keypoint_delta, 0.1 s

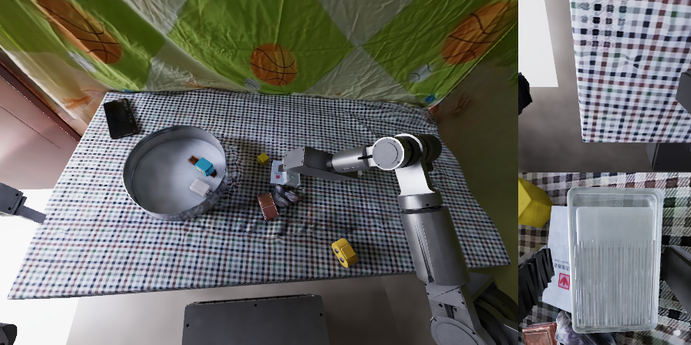R 141 544 296, -36 87 34, 93 37 2, 68. L -492 476 119, -1 100 -2, 100 1 7, 96. Camera 580, 7 88 47, 100 -7 0

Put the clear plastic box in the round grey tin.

R500504500505502500496498500
